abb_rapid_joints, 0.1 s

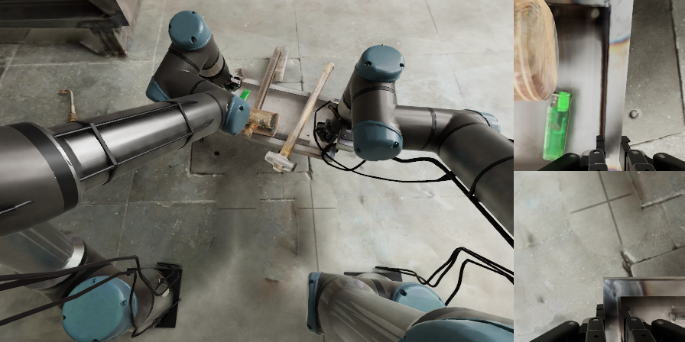R joints 84 -94 126 -123 -90 10, 412 -212 111, 0 0 -100, 27 96 0, 18. L joints 58 -72 109 -147 -85 -15, 614 111 116, 33 -10 -94, 27 96 -1, 18. Camera 74 -6 754, 37 2 -93, 2 -100 -2
T_ROB_R: MoveAbsJ [84.3,-93.6,126.4,-122.8,-90.1,10.0], vmax, fine, tool0;
T_ROB_R: g_MoveTo 18.4;
T_ROB_L: MoveAbsJ [58.1,-72.1,109.4,-146.8,-84.8,-15.3], vmax, fine, tool0;
T_ROB_L: g_MoveTo 18.1;

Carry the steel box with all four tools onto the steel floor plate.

T_ROB_R: MoveAbsJ [89.7,-88.0,122.7,-124.7,-90.1,9.0], vmax, fine, tool0;
T_ROB_R: g_MoveTo 0.2;
T_ROB_L: MoveAbsJ [61.8,-74.5,114.8,-149.0,-83.7,-17.9], vmax, fine, tool0;
T_ROB_L: g_MoveTo 0.1;
